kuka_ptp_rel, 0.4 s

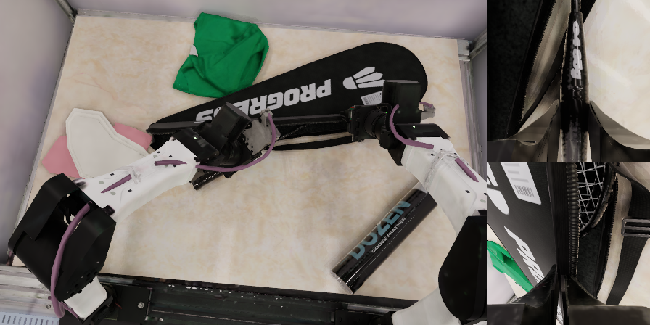R joints 7 113 74 -16 -1 88, 482 -212 61, 55 8 -83, -82 -13 -56, 2. L joints -34 115 74 -21 11 18, 350 44 21, 26 -41 -87, -82 -57 3, 26. Camera 149 3 776, 25 3 -97, 10 -99 -1

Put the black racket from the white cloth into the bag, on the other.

R: GRIP(0.0)
L: PTP_REL {A1 0.05, A2 -0.19, A3 -0.25, A4 0.08, A5 0.00, A6 0.02}
L: GRIP(0.0)
